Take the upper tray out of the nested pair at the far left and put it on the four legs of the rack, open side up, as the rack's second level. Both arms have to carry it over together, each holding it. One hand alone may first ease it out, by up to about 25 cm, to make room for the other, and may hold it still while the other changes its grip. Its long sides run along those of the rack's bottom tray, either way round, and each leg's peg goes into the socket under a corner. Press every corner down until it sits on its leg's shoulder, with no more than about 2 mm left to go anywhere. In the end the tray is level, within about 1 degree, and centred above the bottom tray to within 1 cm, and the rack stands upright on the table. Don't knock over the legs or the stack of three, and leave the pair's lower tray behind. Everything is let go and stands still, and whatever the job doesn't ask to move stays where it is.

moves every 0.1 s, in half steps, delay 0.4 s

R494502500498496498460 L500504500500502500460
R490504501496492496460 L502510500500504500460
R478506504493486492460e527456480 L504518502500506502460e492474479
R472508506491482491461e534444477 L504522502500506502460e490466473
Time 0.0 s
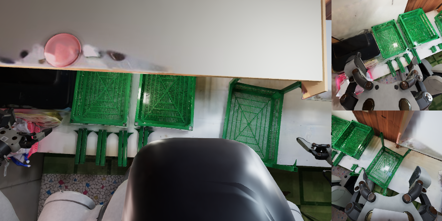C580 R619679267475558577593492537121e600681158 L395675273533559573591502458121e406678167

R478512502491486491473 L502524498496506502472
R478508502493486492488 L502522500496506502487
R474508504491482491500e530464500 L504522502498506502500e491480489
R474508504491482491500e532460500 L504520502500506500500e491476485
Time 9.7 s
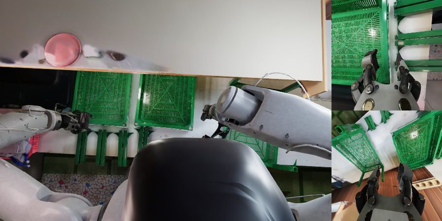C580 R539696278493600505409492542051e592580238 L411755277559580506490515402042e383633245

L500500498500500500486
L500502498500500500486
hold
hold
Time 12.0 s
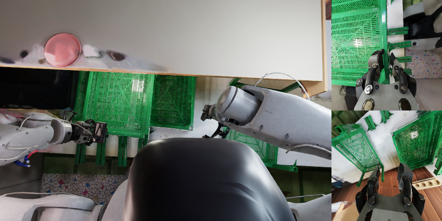C580 R539696278493600505409492542051e592580238 L440714262559581504486515402015e385595227

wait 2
R495500508500498500500e494502506
R474504526502492498500e468502525
R441510543504484496500e433506547
R401520548506478494500e401514564
R365532541504472496500e379526570
R335542517500466502500e369540566
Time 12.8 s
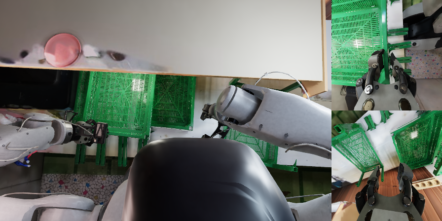C580 R538696279493600506409492541051e590581239 L441713262559581504486515402015e385595227

R321546488496464506500e372552554
R327546463494468506500e385554541
R354538453493474509500e406550527
R407526461494482506500e441534515
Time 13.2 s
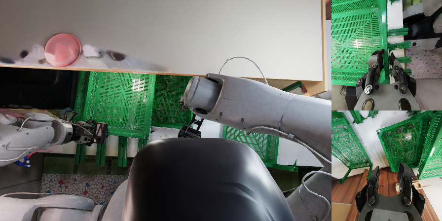C580 R516700288494600508404493526051e572584250 L441713262559581504486515402015e385595227

R460512481498492502500e474516506
R490504495
hold
hold
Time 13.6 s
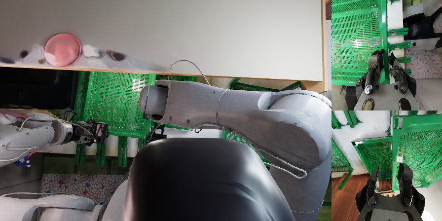C580 R485708282488599503401488507051e552593257 L441713262559581504486515402015e385595227

hold
R498506498
R498514500
R498524500
R498528502
R498524502
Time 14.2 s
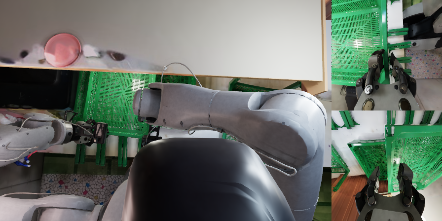C580 R482709280488599503401488505051e549595258 L441713262559581504486515402015e385595227

R498524502
R498528502
R500522500
R502514500e505520514
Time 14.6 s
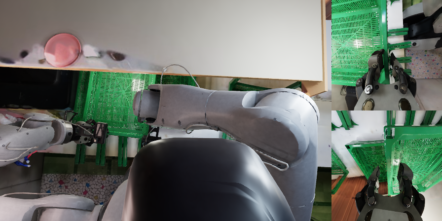C580 R481713280487599502401487505051e547597259 L441713262559581504486515402015e385595227

R500508502500500498460e507514511
R498502500498502500460
R498498500500500500463
R498500500500500500482
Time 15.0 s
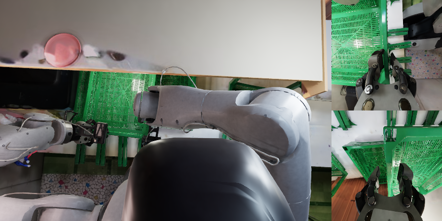C580 R481717281488599503401488504051e546600261 L441713262559581504486515402015e385595227

R500500500500500500486
R500500500500500500486
R500500500500500500486
hold
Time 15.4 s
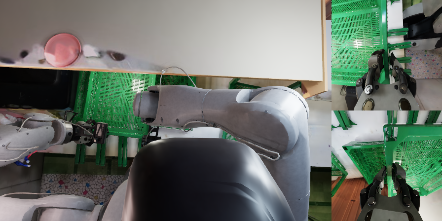C580 R481718281489599502401488505015e547601262 L441713262559581504486515402015e385595227

R500500498
R500500500 L500500500500500500538
R500498500 L498500500500500500538
R498498500 L500500500498500500529
R498500500 L500500500498500500510
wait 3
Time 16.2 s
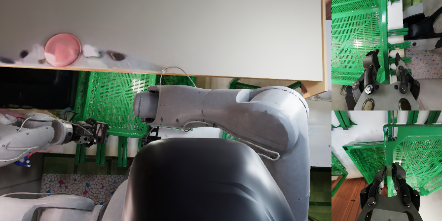C580 R481718281489599502401489505015e547601262 L441713262559581504486515402046e385595227

hold
L494490500
L492480499
L488476501502502500500
L488474499
L486474501502502500500
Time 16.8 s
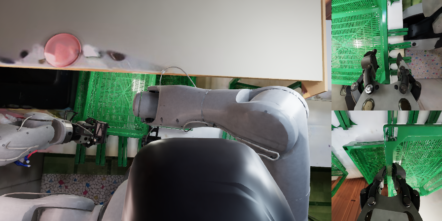C580 R481718281489599502401489505015e547601262 L441713262559581503486514402052e385594227

L488478501504504500500
L486482505508510499500
Re508506505 L483484513512514497500
Re508506505 L481488516512512497500
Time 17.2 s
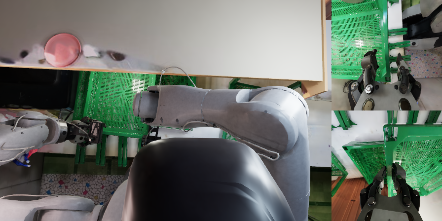C580 R481718281489599502401489505015e547601262 L438708263559580503485515402052e388590225

L481494518516514495500
L483496519518518495500
R502498502 L483498519514516495500
L485498519516516495500e483522493
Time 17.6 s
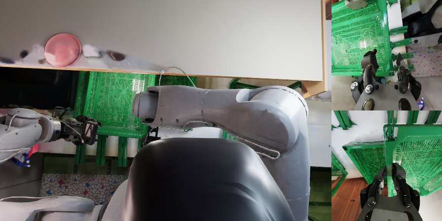C580 R481718281489599502401489504015e547602262 L435704264561579504478521405052e389587224

L484498521520518494500
L485498519516516495500
L483498519514516495500
L484498521517520493500
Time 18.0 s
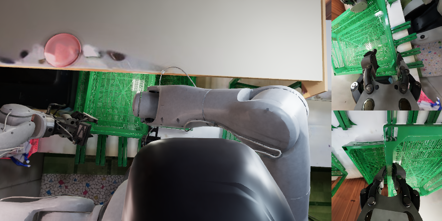C580 R481718281489599502401488505015e548602263 L432703267564577505467533411052e387590223

L485498517516516495500
L485498517516516495500
L483498519518520495500
L485500519516516495500
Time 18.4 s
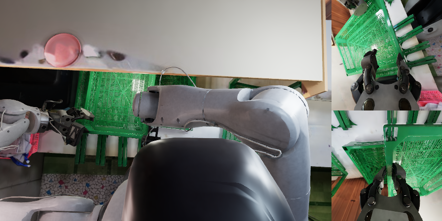C580 R481718281489599502401489505015e548602263 L428703271568573505457544421052e384594223

L487500519516518495500
L486502521520522494500
L487502519516516495500
L491506519514516495500
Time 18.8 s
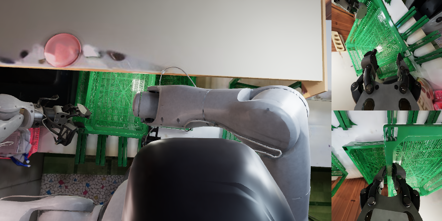C580 R481718281489599502401489505015e548602263 L425702275571570504450555433052e382598223

L490508521519522492500
L493506517516514495500
L491506517514514495500
L490506521519522492500
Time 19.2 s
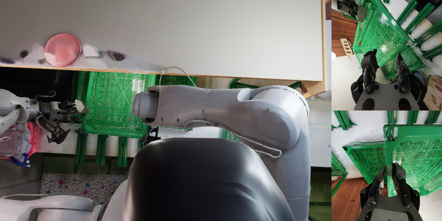C580 R481718281489599502401489505015e548602263 L422703279574568503443564448052e379604223

L491508517514514495500
L493508515514516495500
L489508519520524494500
L489510515512514497500
